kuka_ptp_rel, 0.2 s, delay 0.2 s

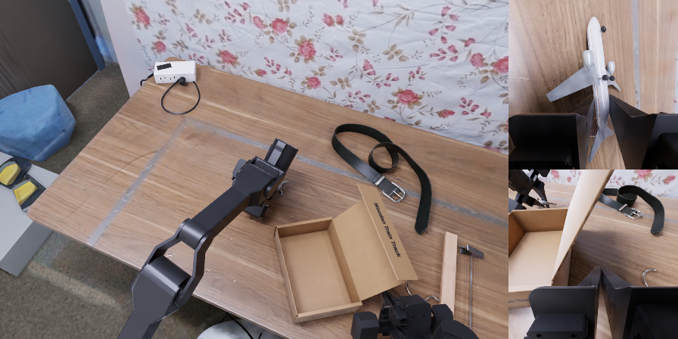R joints -2 98 35 32 -24 -13, 413 -187 63, 78 39 -48, 44 -90 -2, 0. L joints -14 149 129 -35 -15 -92, 622 143 25, 59 13 -80, 81 -16 57, 14. Camera 143 13 783, 54 19 -82, 35 -94 1

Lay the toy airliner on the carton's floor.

R: PTP_REL {A1 -1.48, A2 -3.28, A3 2.09, A4 -3.34, A5 0.31, A6 1.42}
L: PTP_REL {A1 -0.18, A2 -1.32, A3 1.25, A4 -2.62, A5 -0.05, A6 -0.18}
L: GRIP(0.0)
